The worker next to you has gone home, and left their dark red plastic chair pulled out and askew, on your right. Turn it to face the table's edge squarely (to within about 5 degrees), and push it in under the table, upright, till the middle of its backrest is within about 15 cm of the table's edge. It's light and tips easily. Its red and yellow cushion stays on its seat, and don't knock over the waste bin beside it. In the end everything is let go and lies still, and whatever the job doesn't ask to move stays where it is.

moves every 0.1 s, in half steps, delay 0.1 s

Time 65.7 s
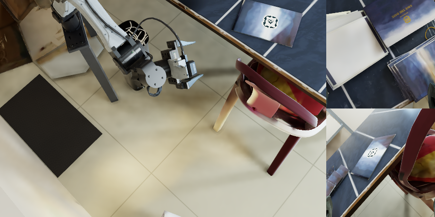C567 R506708377587526542519560423097 L416665584545588517532501405098

hold
hold
hold
hold
hold
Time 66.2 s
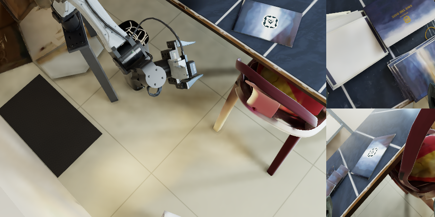C567 R506708377587526543519561423097 L416665584545588517532501405098

hold
hold
hold
hold
hold
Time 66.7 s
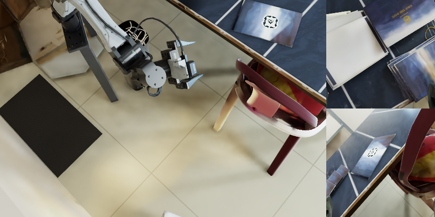C567 R506708377587526543519561423097 L416665584545588517532501405098

done
